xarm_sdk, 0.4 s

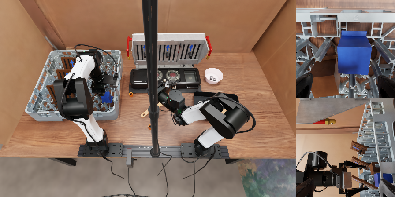R 287 20 206, 69 72 -1, -1 -1 -100, 65. L 309 273 141, 1 -3 -100, -100 -2 -1, 69. Camera -196 12 880, 52 1 -86, 1 -100 -1
right.set_servo_cartesian([287.4, 20.2, 206.3, -90.8, 0.3, -43.7])
right.set_gripper_position(631)
left.set_servo_cartesian([308.7, 272.6, 141.3, -179.3, -1.8, -89.0])
left.set_gripper_position(672)

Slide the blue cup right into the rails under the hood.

right.set_gripper_position(638)
left.set_servo_cartesian([297.2, 274.2, 104.6, -183.1, -0.1, -87.1])
left.set_gripper_position(675)
